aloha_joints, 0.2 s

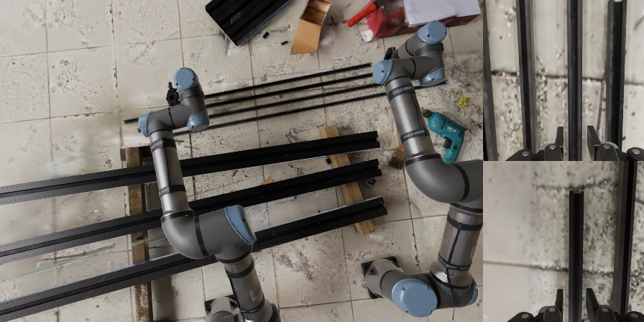R joints -97 -152 -42 -76 90 84, 833 -570 21, 0 0 -100, -100 3 0, 26. L joints -87 -152 -42 -77 90 -85, 860 245 24, 0 0 -100, 100 -4 0, 27. Camera 487 147 1198, 9 -2 -100, -23 -97 0
[-1.520, -2.647, -0.727, -1.338, 1.571, -1.486, 0.31, -1.699, -2.653, -0.728, -1.331, 1.572, 1.470, 0.30]

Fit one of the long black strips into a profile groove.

[-1.518, -2.652, -0.724, -1.341, 1.568, -1.484, 0.00, -1.698, -2.653, -0.731, -1.328, 1.572, 1.476, 0.00]
